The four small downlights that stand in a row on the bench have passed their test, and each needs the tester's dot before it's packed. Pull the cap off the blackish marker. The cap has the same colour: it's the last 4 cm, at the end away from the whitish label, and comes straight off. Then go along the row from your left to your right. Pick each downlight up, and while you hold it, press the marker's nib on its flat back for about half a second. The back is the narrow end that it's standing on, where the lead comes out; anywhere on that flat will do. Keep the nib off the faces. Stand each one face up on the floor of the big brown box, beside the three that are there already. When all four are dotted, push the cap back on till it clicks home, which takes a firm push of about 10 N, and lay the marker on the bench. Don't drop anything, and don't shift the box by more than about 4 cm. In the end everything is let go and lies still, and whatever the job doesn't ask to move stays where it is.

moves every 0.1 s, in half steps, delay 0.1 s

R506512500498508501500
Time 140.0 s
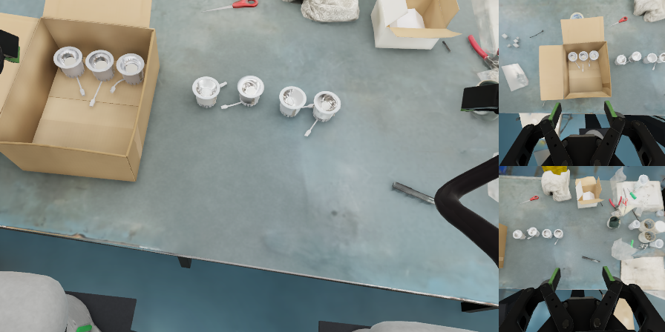C565 R598615332506587549600497493086e570574184 L417619346505588546600498493086e423574197

R514526498494516502500
R526548496490532501495
R539564497485542500495
R548574498484550501492
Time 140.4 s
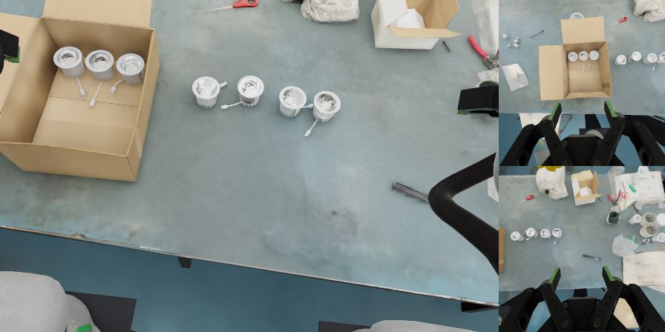C565 R599619332508588546599499485083e569573185 L417619346505588546600498493086e423574197

R552578501485554500500
R555578502486554502494
R553576503486554502500
R553576503487554504493
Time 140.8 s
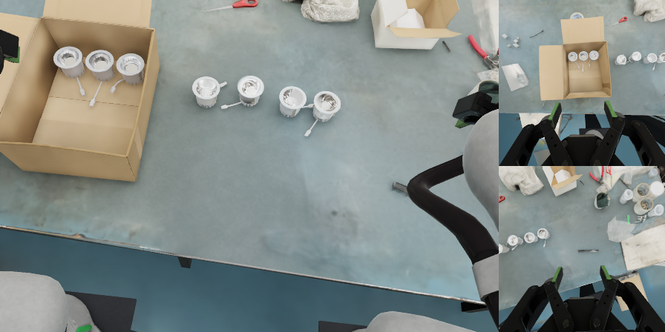C565 R604631330516592535592499460076e561567193 L417619346505588546600498493086e423574197

R552576505487554504500
R552576505487554506494
R552576505488554508500
R552576505488554510494
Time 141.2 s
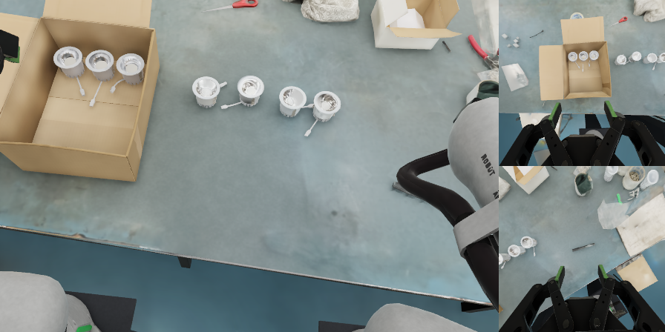C565 R610641330520595524580499440070e558561202 L417619346505588546600498493086e423574197

R550574508490554509500
R549572510491552511494
R547572511491552511500
R548572513493552512495
